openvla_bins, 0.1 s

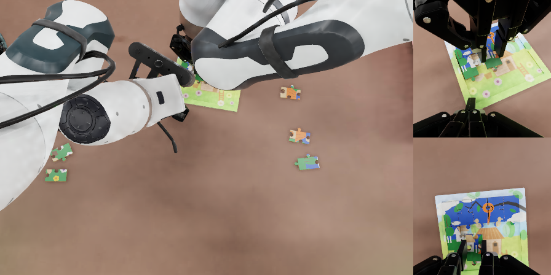R -7 -143 922, -5 31 95, 97 25 -3, 23. L -74 -87 925, 27 -18 95, 83 54 -13, 0. Camera 866, 1 -33 -94

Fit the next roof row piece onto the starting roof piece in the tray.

127 128 130 128 128 127 38 128 128 128 128 128 128 0
